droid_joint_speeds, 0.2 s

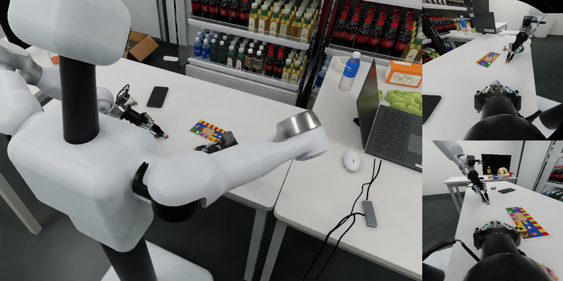R joints 26 54 -114 88 77 24 -13, 471 5 9, 21 84 -49, 97 -24 0, 10. L joints -31 -29 108 -93 -66 -8 23, 475 183 13, 30 -70 -65, -92 -40 0, 18. Camera -308 -466 978, 62 32 -71, 46 -89 0

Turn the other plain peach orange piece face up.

[0.00, 0.00, 0.00, 0.00, 0.00, 0.00, 0.00, 0.89, 0.00, 0.00, 0.00, 0.01, 0.00, -0.02, 0.00, 0.83]
